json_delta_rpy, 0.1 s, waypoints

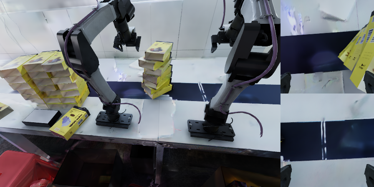R 274 -292 305, 46 -1 -89, 0 -100 1, 90. L 273 186 311, 48 -1 -88, -1 -100 1, 90. Camera -393 -17 572, 74 19 -65, 18 -98 -8

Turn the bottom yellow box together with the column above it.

{"right": {"position": {"x": 1.2, "y": 4.3, "z": -2.0}, "rotation": {"roll": 8.6, "pitch": 2.7, "yaw": -7.1}}, "left": {"position": {"x": 2.0, "y": 0.4, "z": -2.0}, "rotation": {"roll": -7.6, "pitch": 5.5, "yaw": 6.3}}}
